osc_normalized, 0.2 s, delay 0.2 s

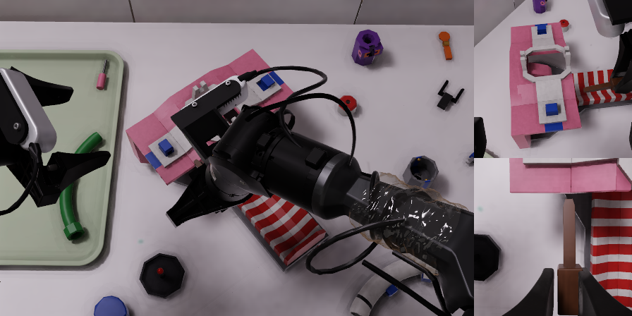R 270 29 152, 22 18 -96, 63 -77 0, 13. L 287 178 277, 45 -70 -56, -85 -53 -1, 87. Camera -28 -8 864, 43 2 -90, 2 -100 -1

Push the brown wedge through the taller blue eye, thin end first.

[0.007, 0.001, -0.020, -0.008, -0.004, -0.005, 1.00, 0.000, 0.000, 0.000, 0.000, 0.000, 0.000, -0.73]
